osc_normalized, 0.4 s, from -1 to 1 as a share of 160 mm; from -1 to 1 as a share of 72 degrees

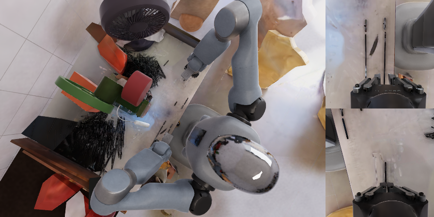R 259 -312 20, 0 0 -100, 98 -21 0, 3. L 192 146 21, -1 0 -100, -100 0 1, 19. Camera 272 3 1272, 2 -4 -100, -86 -51 0

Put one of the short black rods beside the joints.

[-0.022, 0.326, 0.122, 0.000, -0.001, 0.038, 1.00, 0.105, 0.326, 0.111, -0.004, -0.003, 0.090, 0.61]
